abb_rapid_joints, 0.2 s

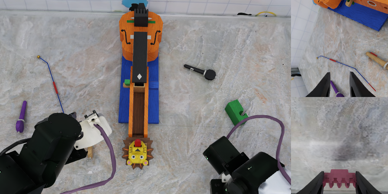R joints 36 72 38 -58 -1 34, 138 -207 37, -2 -1 -100, 2 -100 1, 37. L joints -43 61 49 -30 -26 36, 279 152 197, 78 -11 -61, -59 -45 -67, 22. Camera 1 8 841, 47 -2 -88, 1 -100 2
T_ROB_R: MoveAbsJ [35.7,72.1,38.4,-57.7,-1.0,33.5], vmax, fine, tool0;
T_ROB_R: g_MoveTo 37.1;
T_ROB_L: MoveAbsJ [-42.6,61.2,48.6,-30.5,-26.2,36.0], vmax, fine, tool0;
T_ROB_L: g_MoveTo 22.5;

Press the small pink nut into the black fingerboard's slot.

T_ROB_R: MoveAbsJ [35.7,69.0,43.7,-64.5,-0.9,33.6], vmax, fine, tool0;
T_ROB_R: g_MoveTo 0.0;
T_ROB_L: g_MoveTo 22.3;
